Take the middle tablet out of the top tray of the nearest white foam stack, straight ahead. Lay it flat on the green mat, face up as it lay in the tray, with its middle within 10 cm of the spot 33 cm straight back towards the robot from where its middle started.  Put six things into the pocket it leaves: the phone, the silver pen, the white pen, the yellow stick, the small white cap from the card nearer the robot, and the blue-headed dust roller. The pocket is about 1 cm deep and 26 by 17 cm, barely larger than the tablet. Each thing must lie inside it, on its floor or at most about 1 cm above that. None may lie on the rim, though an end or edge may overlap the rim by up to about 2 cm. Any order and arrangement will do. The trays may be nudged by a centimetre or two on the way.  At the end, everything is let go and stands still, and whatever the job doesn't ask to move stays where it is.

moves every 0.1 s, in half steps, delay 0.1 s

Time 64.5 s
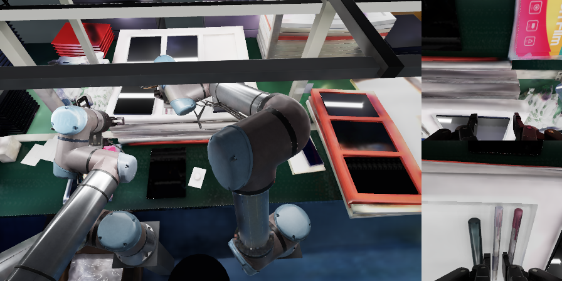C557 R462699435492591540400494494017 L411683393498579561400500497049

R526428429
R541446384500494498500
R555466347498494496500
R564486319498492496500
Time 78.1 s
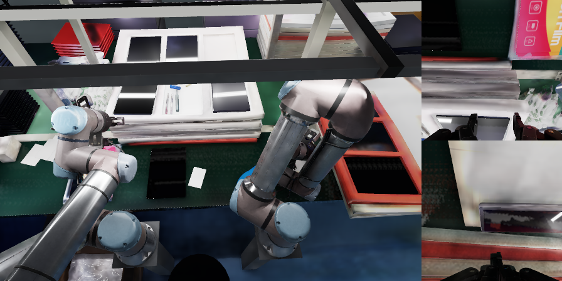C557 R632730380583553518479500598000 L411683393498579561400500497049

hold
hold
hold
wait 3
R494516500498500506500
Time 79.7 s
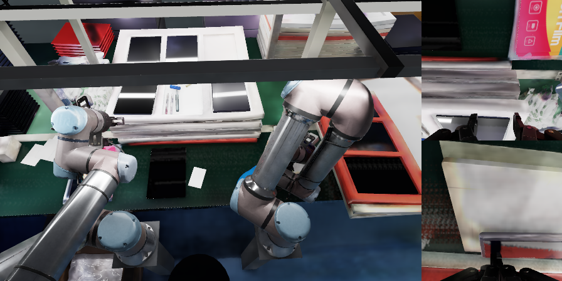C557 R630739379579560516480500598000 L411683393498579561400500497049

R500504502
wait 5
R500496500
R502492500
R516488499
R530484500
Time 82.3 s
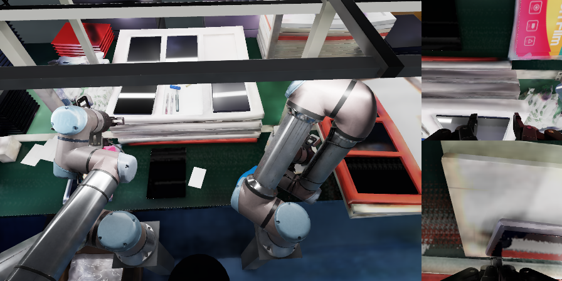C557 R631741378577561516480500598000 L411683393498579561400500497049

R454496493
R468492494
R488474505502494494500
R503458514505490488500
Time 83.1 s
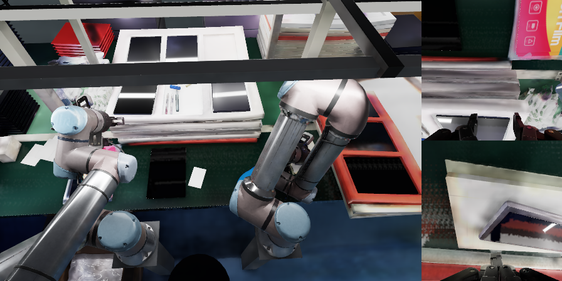C557 R626736382578557525469500595004 L411683393498579561400500497049

R492484640502394492540
R482492635502386494537
R468498606500380496540
R455500580500378498535
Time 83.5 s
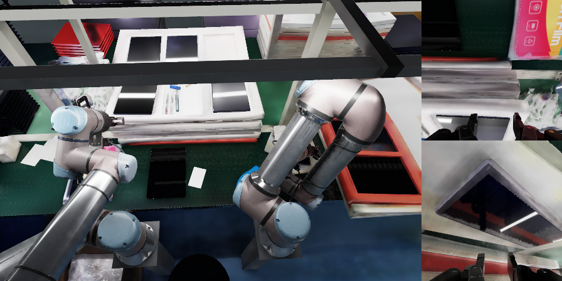C557 R625735399562555556434500575037 L411683393498579561400500497049

R449502553500380498540
R444502537500384500533
R452496525504404500529
R461494516504424500522
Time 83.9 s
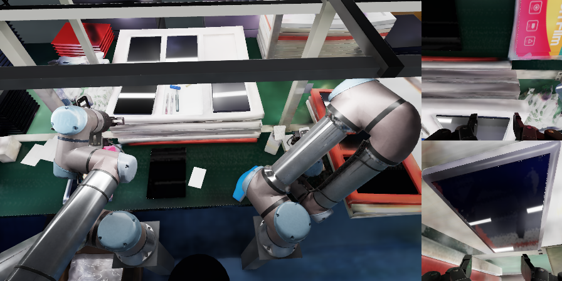C557 R620737407532557576408500538065 L411683393498579561400500497049

R475492509506450500511
R486492505504470498505
R494494502502484498500
R498494502502492498500
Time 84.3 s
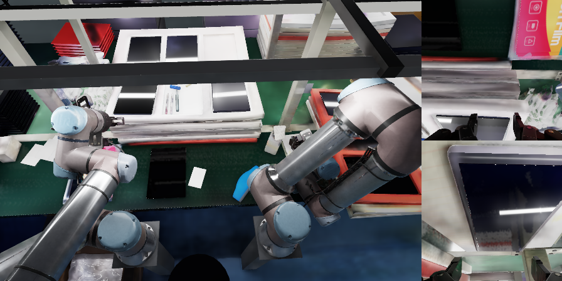C557 R616737408507556583400499509087 L411683393498579561400500497049

R500496500
hold
hold
hold
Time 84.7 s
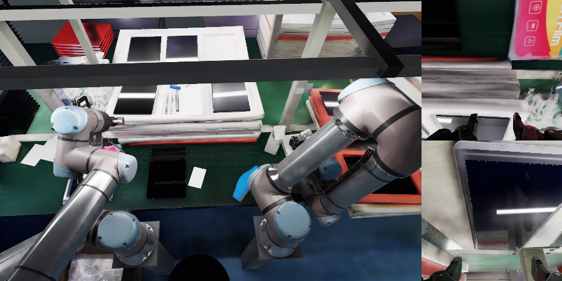C557 R615736409504555583400500505087 L411683393498579561400500497049

hold
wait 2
R494504500498504500500
R490506499496508502500
R486520491488508501500
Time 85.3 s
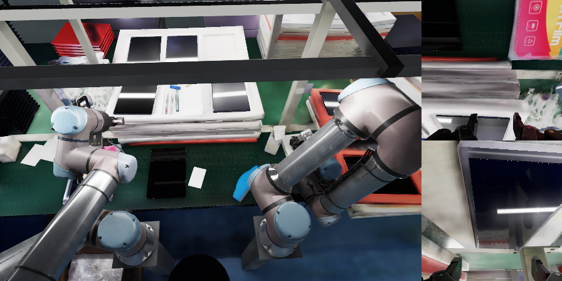C557 R616736409505555583400501506087 L411683393498579561400500497049

R487532481482508503500
R489538477480506503500
R491538475480504503500
R493534480484502501500
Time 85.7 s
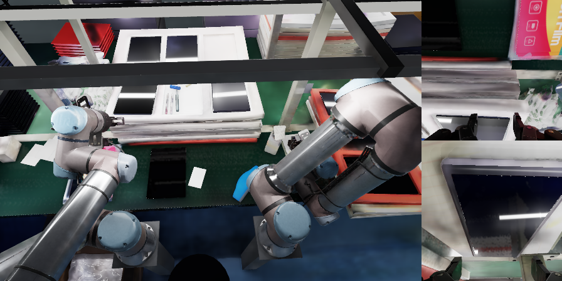C557 R614739407508560580400500509087 L411683393498579561400500497049

R495528484486502501500
R497520488490500501500
R498512492494500502500
R498508496496500500460
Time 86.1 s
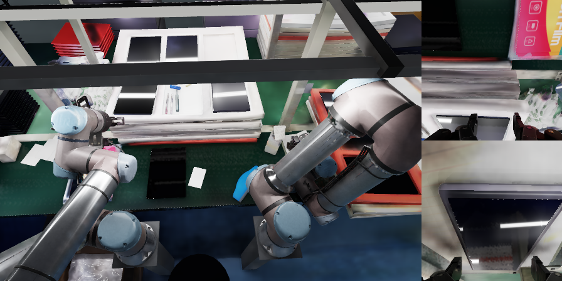C557 R614742405508565576401500510087 L411683393498579561400500497049

R498504498498500500460
R498502500498500500460
hold
R500502500500500500460
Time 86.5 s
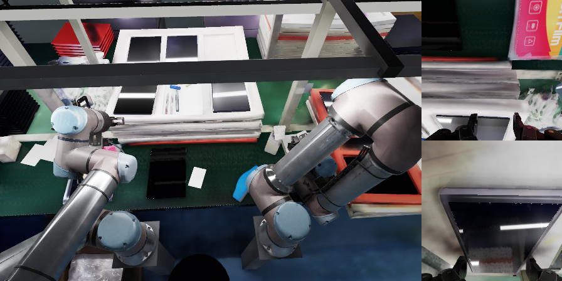C557 R614743404508566575401500510076 L411683393498579561400500497049

R500500500500500500460
R500500500500500500460
R500500500500500500460
R500498502502500500490
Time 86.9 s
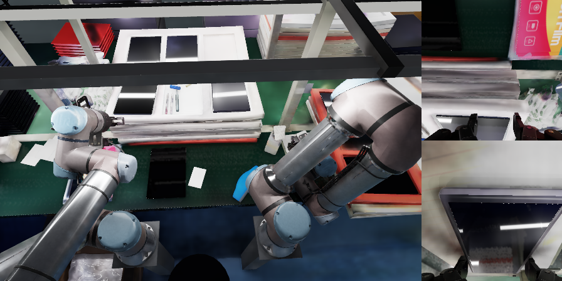C557 R614743404508566575401500510074 L411683393498579561400500497049

R502494504
R501478514512502499490
R501462522520504499490
R508430531532512494490
R512402535543520488490
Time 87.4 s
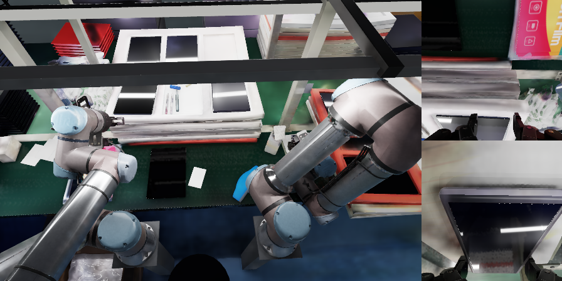C557 R614741406509563577401500511074 L411683393498579561400500497049

R528368532549534481490
R543342526552548473490
R557320517552562467490
R570304508552572461490
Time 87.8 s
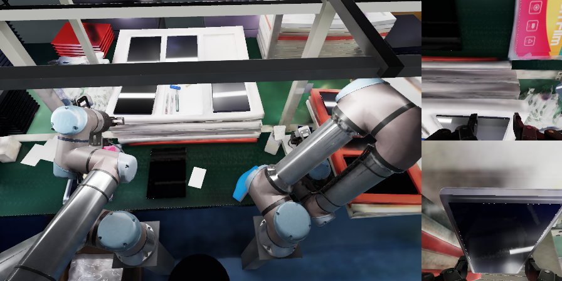C557 R617727410524547585403505524074 L411683393498579561400500497049

R554294497558574465490
R535286488564570468490
R491288477573556476490
R452292469579544482490
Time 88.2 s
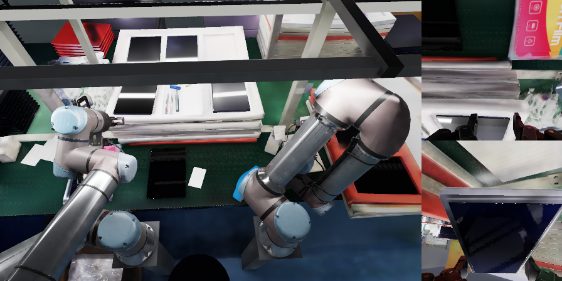C557 R624704410554522581416510553074 L411683393498579561400500497049

R410316469577526488490
R377340473572512494490
R345384485556494499490
R320422500540482504490
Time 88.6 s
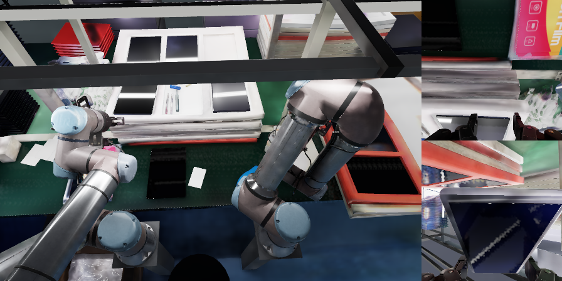C557 R615682408565494575424497565074 L411683393498579561400500497049

R301456513526470507490
R288478522514464509490
R282490528508460508490
R278498531504456508490
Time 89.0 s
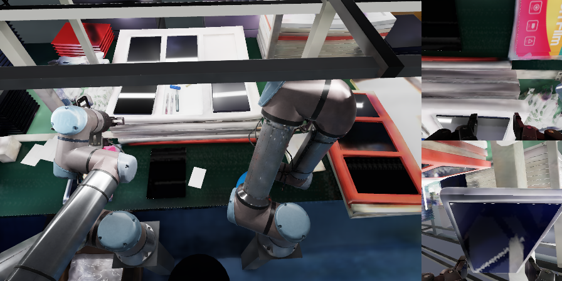C557 R596675409559486579419487558074 L411683393498579561400500497049

R276500533502456508490
R274502533502454508490
R274502533500454508490
R272504533500454508490
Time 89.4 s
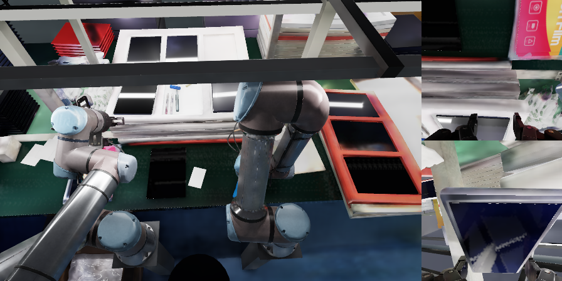C557 R565675413542486590410483540074 L411683393498579561400500497049

R272504533500454508490
R272504535500456508490
R273506541492458504490
R275506545486462499490
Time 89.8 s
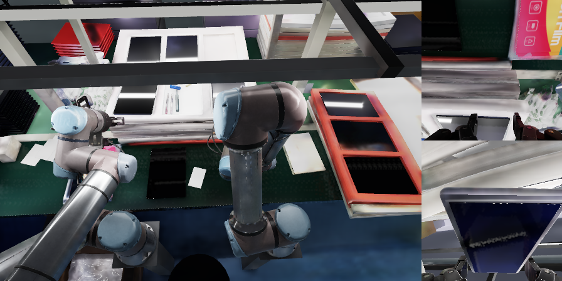C557 R538676418525488596404480522074 L411683393498579561400500497049

R280504556472468490490
R284500566461474482490
R287496574449480475490
R289494580442484469490
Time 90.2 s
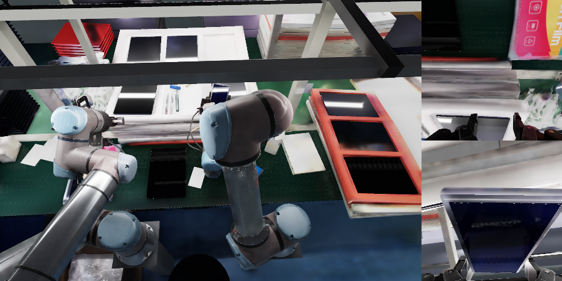C557 R511677425510498599402484510074 L411683393498579561400500497049

R301498583436486466490
R311502581434486466490
R357528580423486476490
R399552578417486485490
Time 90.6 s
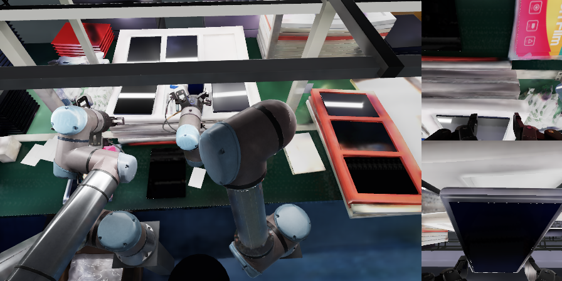C557 R487678436505523597400500505074 L411683393498579561400500497049

R456586570412488497490
R502610562412490505490
R525614546427494510490
R532608532443496511490
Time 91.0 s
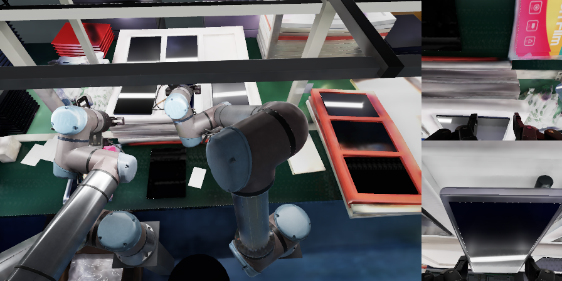C557 R479688445501555583400505499074 L411683393498579561400500497049

R525584519463498508490
R517564511478498505490
R510544507488500503490
R504530502494500502490
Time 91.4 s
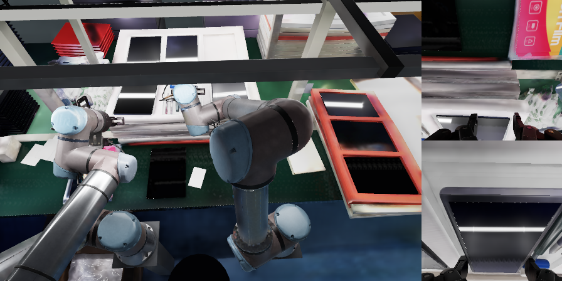C557 R482699448498570572400501497074 L411683393498579561400500497049

R502516502
R502510500
R502504500
hold
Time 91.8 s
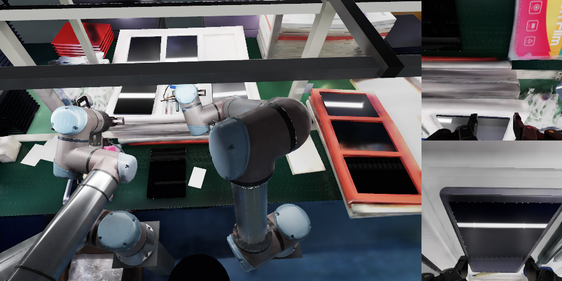C557 R482701448498571570400500497074 L411683393498579561400500497049

hold
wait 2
R500500500500500500514
R500498500500500500508
R500494500500500500508
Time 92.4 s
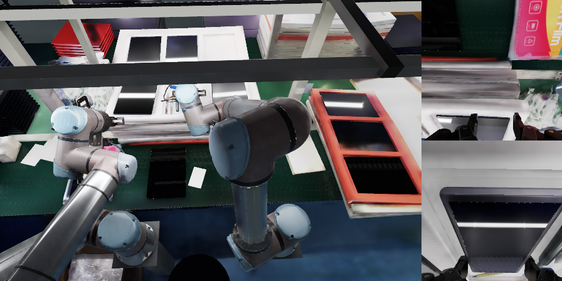C557 R482701448498571570400500497074 L411683393498579561400500497049

R500490500500500500508
R500472498500500500507
R498452496
R499422482
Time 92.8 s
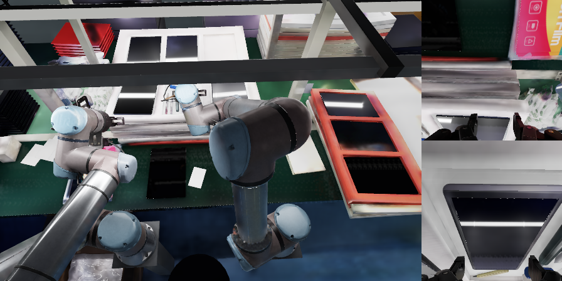C557 R482701448498571570400500497081 L411683393498579561400500497049

R500398466
R501388448
R502386436
R502406438
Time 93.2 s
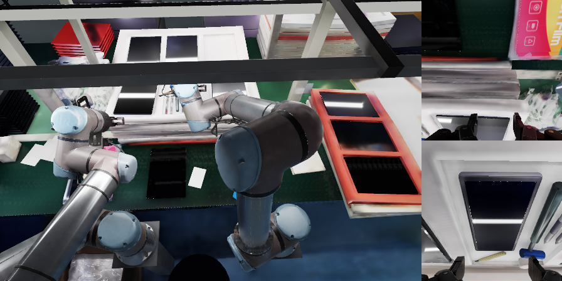C557 R482690445498571570400500497081 L411683393498579561400500497049

R501426446
R500454462
R501472476
R501484486
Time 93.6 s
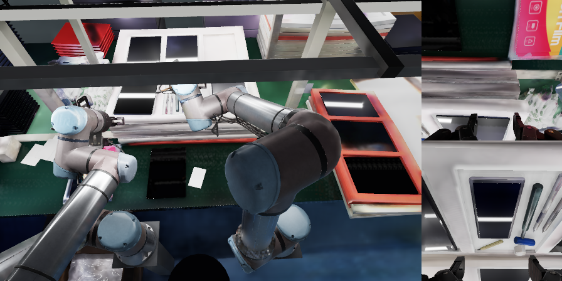C557 R483681439498571570400500497081 L411683393498579561400500497049

R500492492
R500494496
R500496498
R500498498
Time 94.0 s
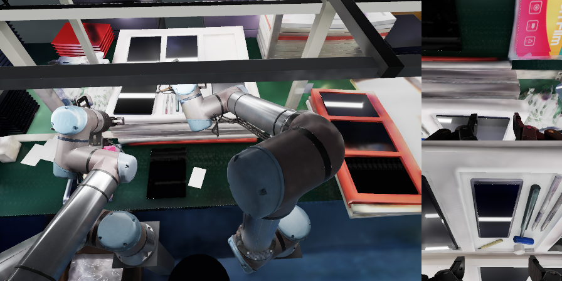C557 R483680437498571570400500497081 L411683393498579561400500497049

hold
hold
hold
hold
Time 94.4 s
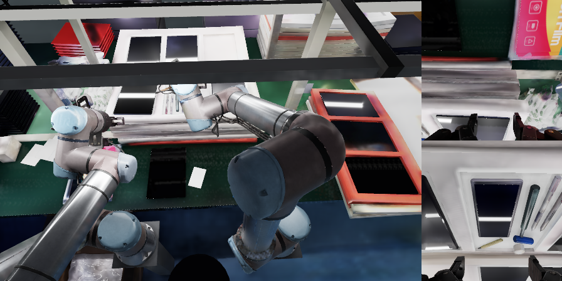C557 R483679437498571570400500497081 L411683393498579561400500497049

hold
hold
hold
hold
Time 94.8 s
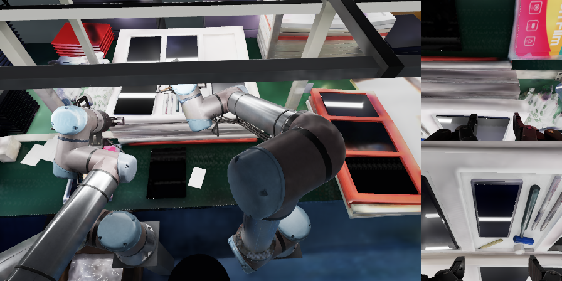C557 R483679437498571570400500497081 L411683393498579561400500497049

hold
hold
hold
hold
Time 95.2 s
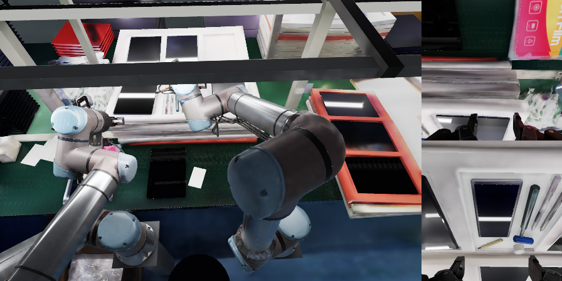C557 R483679437498571570400500497081 L411683393498579561400500497049

done
